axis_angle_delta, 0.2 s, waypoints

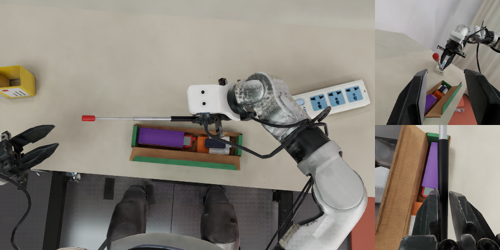R 289 -10 128, -18 61 -77, 97 24 -3, 9. L 200 234 219, 56 -82 12, -77 -47 43, 37. Camera 132 -12 852, 19 3 -98, 14 -99 0

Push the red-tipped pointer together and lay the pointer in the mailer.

right position: 0.0 1.2 1.4; rotation: 0.44 -0.57 0.70 4.4; gripper: 0.0
left position: 0.0 0.0 0.0; rotation: 0.47 0.87 0.15 0.1; gripper: 3.7
